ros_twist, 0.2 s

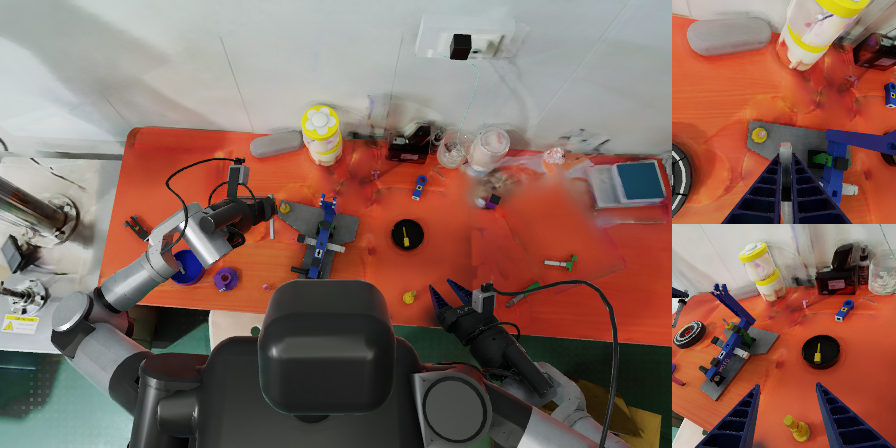R 225 -278 214, 82 42 -39, 32 -90 -30, 50. L 450 122 186, 58 -37 -73, -16 -92 35, 10. Camera 41 -34 1244, 31 0 -95, -1 -100 0

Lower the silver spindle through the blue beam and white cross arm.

right_twist: {linear: {x: -0.002, y: 0.000, z: -0.001}, angular: {x: 0.00, y: 0.00, z: 0.00}}
right_gripper: {position: 0.050}
left_twist: {linear: {x: -0.021, y: -0.138, z: 0.052}, angular: {x: -0.17, y: -0.18, z: -0.20}}
left_gripper: {position: 0.000}
